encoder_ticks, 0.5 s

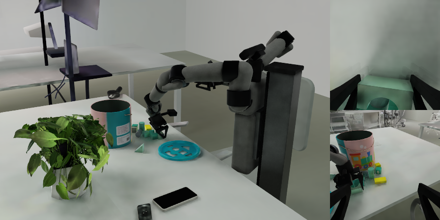R joints -21 126 -45 -145 80 -39 -18, 402 -224 254, 78 61 -15, 62 -79 -1, 88. L joints -86 10 -112 -56 40 -17 -44, 472 1 22, -6 -37 -93, -85 50 -14, 62. Camera -660 1527 845, 55 -76 -34, -81 -59 0
1804,3482,1536,398,2953,1600,1842,88,1075,2159,773,1408,2501,1860,1551,62

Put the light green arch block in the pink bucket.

1804,3482,1536,398,2953,1600,1842,89,1003,2200,783,1379,2537,1847,1502,47
